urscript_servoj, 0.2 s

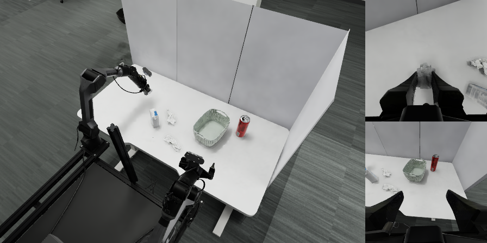R joints 2 -2 -25 3 58 -9, 119 -295 241, 88 7 -47, 12 -99 7, 100. L joints 0 108 -73 -15 35 35, 447 282 100, 39 -14 -91, -33 -94 0, 28. Camera -326 -486 1149, 51 33 -79, 54 -84 0
servoj([0.0313, -0.0368, -0.4294, 0.0591, 1.0136, -0.1644]) # right
rq_move(0) # right
servoj([0.0019, 1.8921, -1.2765, -0.2675, 0.6110, 0.6085]) # left
rq_move(183) # left

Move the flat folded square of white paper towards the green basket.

servoj([-0.1024, 1.9219, -1.3285, -0.2212, 0.6265, 0.5096]) # left
rq_move(255) # left
